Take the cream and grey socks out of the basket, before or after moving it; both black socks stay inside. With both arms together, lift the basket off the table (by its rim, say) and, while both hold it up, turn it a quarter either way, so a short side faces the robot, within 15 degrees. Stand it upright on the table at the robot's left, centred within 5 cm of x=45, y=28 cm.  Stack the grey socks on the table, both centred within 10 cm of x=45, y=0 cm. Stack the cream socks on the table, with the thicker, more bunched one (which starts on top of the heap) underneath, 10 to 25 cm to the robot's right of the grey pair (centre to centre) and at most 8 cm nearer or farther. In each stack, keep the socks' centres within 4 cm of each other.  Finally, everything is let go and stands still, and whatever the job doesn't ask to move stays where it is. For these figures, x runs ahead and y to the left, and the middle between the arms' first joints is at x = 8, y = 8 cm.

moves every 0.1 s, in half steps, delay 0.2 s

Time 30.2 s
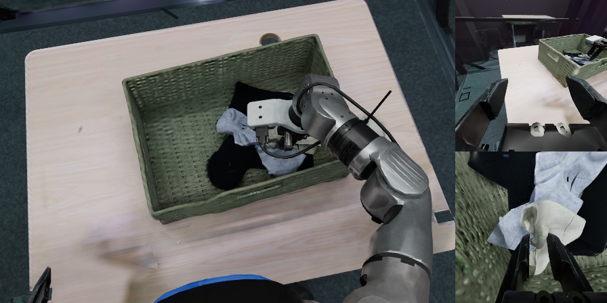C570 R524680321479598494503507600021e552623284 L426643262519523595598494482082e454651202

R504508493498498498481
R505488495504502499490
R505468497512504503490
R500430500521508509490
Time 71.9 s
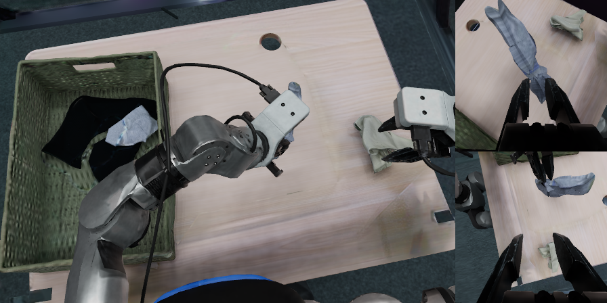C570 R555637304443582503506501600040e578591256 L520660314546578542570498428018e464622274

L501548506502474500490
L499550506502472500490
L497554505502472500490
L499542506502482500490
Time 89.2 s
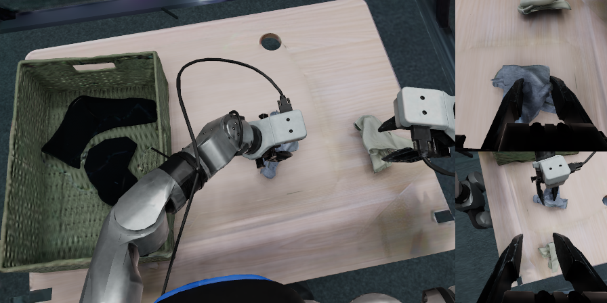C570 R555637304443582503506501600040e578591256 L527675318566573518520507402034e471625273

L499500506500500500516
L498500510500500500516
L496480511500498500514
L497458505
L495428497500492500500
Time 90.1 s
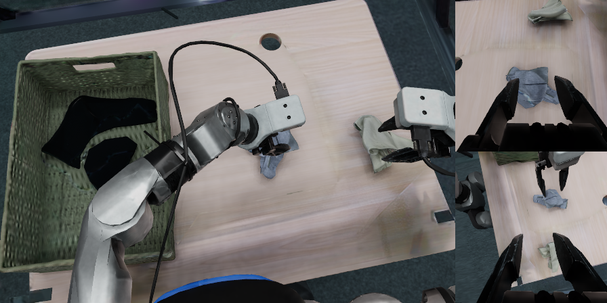C570 R555637304443582503506501600040e578591256 L523662319562574526532506405049e464618275

L483450486494458491500
L478450487494456491506
L480448488496456491506
L476446489496456491505
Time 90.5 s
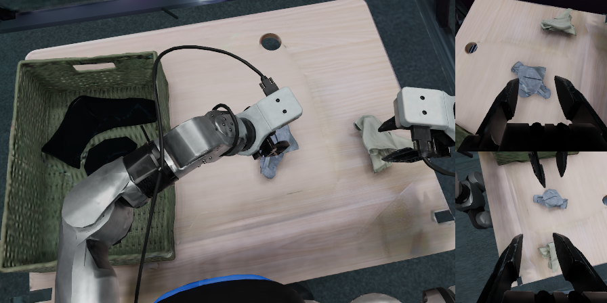C570 R555637304443582503506501600040e578591256 L519655317556573540556502417052e459618274

L475446491496458491500
L485460493497474493500
L497476493499490494500
L502490498
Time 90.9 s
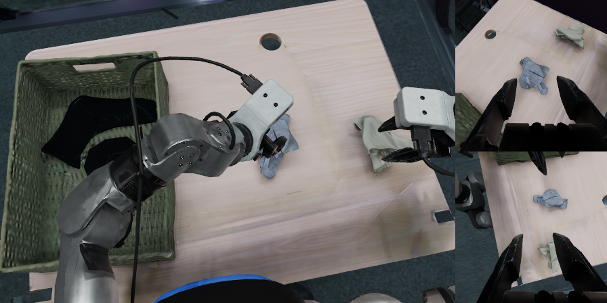C570 R555637304443582503506501600040e578591256 L515648316548572549572499431055e458620274

L504494499
L502494500
L502494500
L502494500
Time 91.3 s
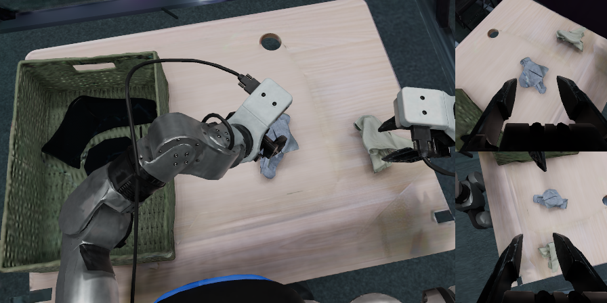C570 R555637304443582503506501600040e578591256 L515648315548572550572499431055e458620273

L502496500
hold
hold
hold
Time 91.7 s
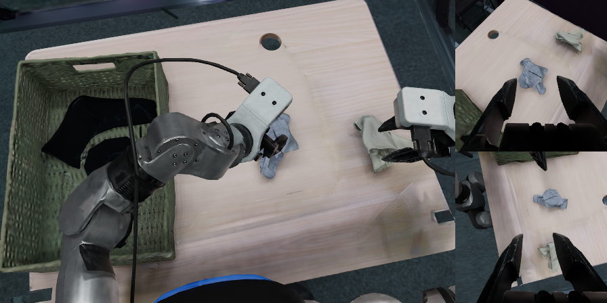C570 R555637304443582503506501600040e578591256 L515647315549572550573498431055e458620273

hold
hold
hold
hold
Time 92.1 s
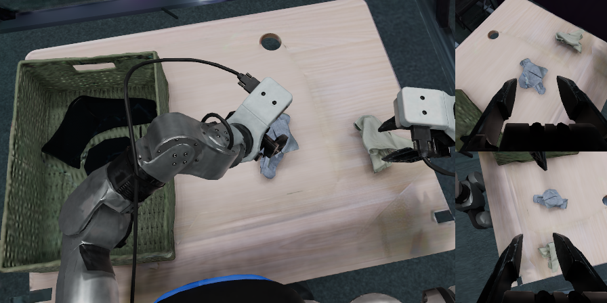C570 R555637304443582503506501600040e578591256 L515647315549571550572498431055e458620273

hold
hold
hold
hold
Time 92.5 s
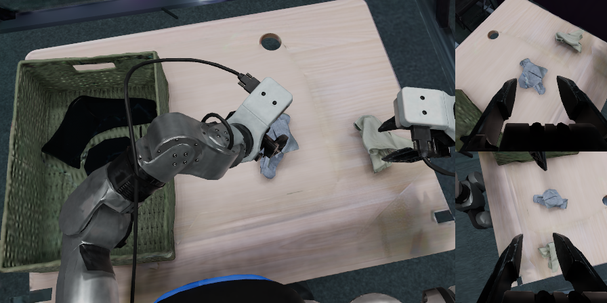C570 R555637304443582503506501600040e578591256 L515647315549571550572498431055e458620273

hold
hold
hold
hold
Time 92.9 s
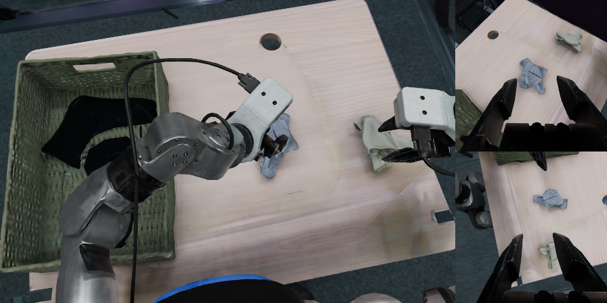C570 R555637304443582503506501600040e578591256 L515647315549571550572498431055e458620273

done
